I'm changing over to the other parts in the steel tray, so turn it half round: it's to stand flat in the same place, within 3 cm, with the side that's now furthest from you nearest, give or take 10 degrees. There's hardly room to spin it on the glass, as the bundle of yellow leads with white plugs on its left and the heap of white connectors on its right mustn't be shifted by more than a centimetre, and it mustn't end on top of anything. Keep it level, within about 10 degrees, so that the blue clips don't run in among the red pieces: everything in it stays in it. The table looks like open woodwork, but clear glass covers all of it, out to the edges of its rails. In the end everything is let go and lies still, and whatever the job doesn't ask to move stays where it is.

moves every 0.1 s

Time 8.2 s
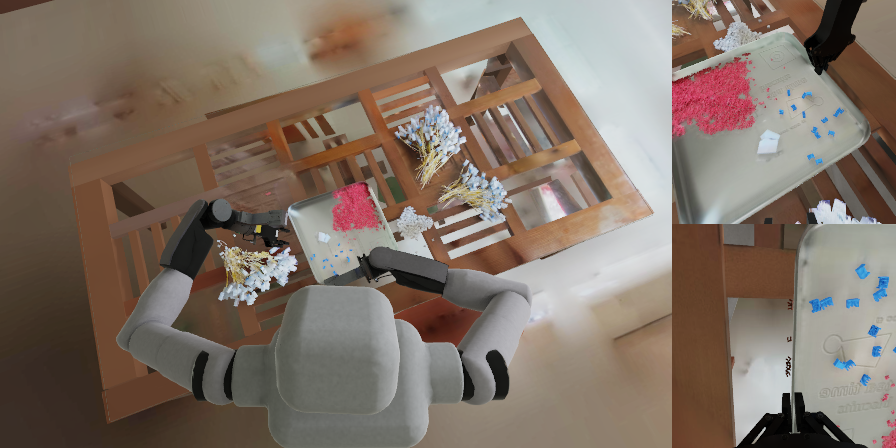C571 R516812312493598516461482590003e595732276 L456793333560580500492506401032e389726257

R509500506500492500498 L504502497501509502500
R517499511500487500498 L508502497502513502500
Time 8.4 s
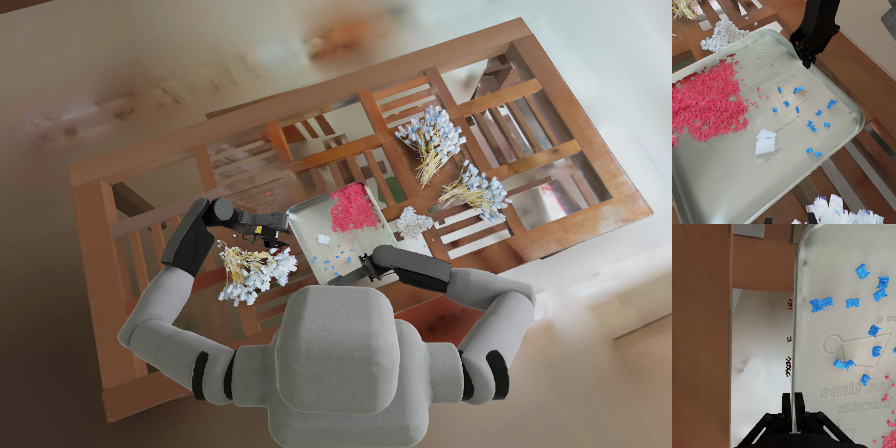C571 R517812312492598516457482589003e597731276 L456794332559581498487507401032e389726258

R522499516501483500498 L510502497502515503500e502491520
R526500520501482499498e518476505 L511502496502515503500e501488522
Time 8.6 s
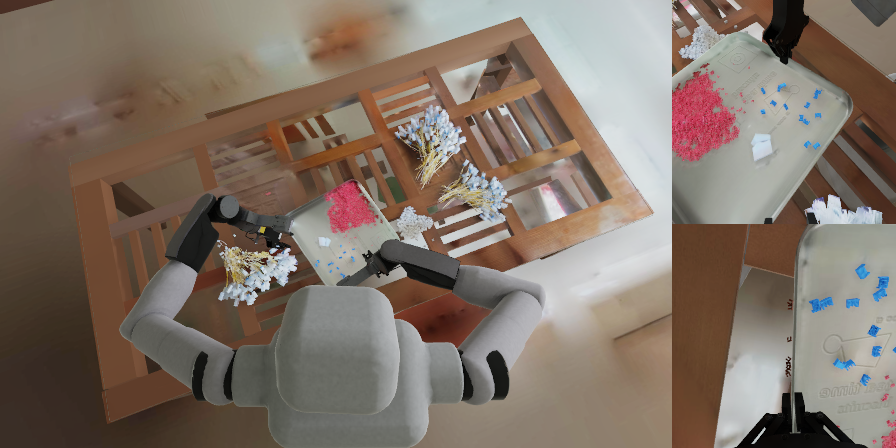C571 R522811316489598514443482580003e601726276 L458794331556582491474508404032e390725263

R526500521501482499498e515476507 L509501497503515503500
R525500524501481499498 L508502497503516503500
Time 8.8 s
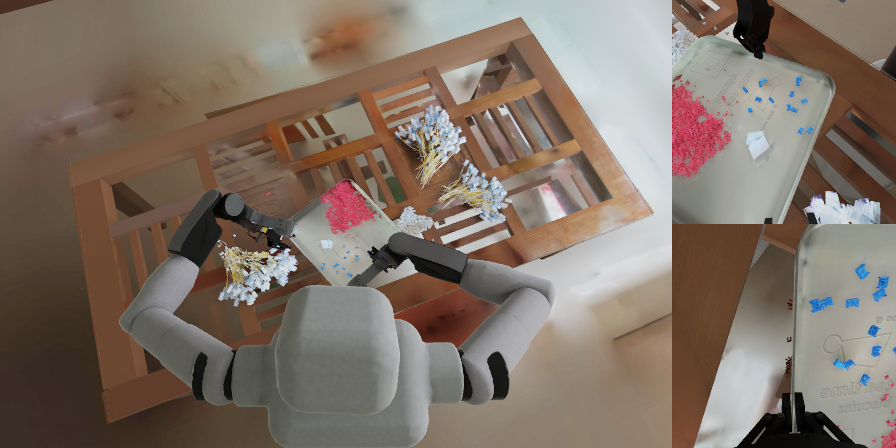C571 R525811318488598513435482574003e603723277 L459795330554583488466509406032e391724266

R524500525501481499498 L511502496503516502500
R522500525500482500498 L512502496503515501500e505491519
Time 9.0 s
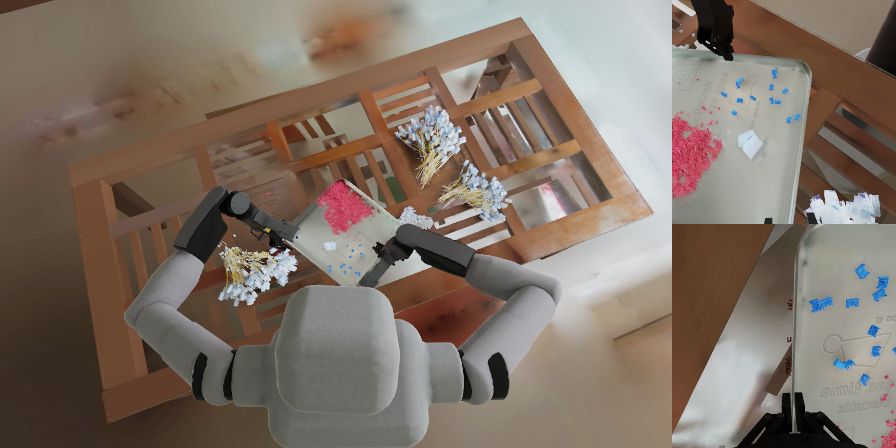C571 R531812324486598511423482561003e605719278 L461795329550585483453510413032e393723269

R521500526500482500498 L511503496503515501500e504488520
R519500527501482500498 L508504497503516503500
